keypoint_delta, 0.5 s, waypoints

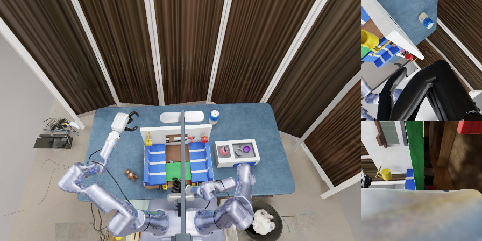R -48 1306 350, -58 3 82, -1 100 -4, 9, tips -15 97 114, -32 108 141, -31 77 88, -46 80 76, -61 81 63. L -241 1012 589, 87 45 22, 11 -61 78, 52, tips 22 87 123, 42 131 141, 32 81 73, 48 82 65, 64 82 55. Camera 1389, 0 86 51, 100 0 0

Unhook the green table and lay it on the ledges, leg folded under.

R501505490497512497498493497t500500500i500500500m500500500l500500500 L500500500501497504500503496t500501499i500499500m500500500
